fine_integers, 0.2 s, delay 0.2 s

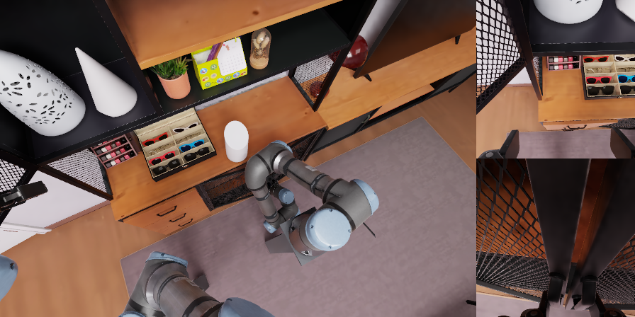R 375 -372 -834, 57 7 -82, 12 -99 0, 41. L 377 352 129, 47 -4 -88, -3 -100 2, 87. Camera 53 -28 644, 35 -17 -92, -44 -90 0
37534,-37192,-83375,-29516,-1842,-9375,4076,37731,35174,12940,30178,-397,7500,8733

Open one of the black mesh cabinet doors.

36939,-37314,-83395,-29560,-1838,-9291,6329,37731,35174,12942,30178,-397,7501,8734
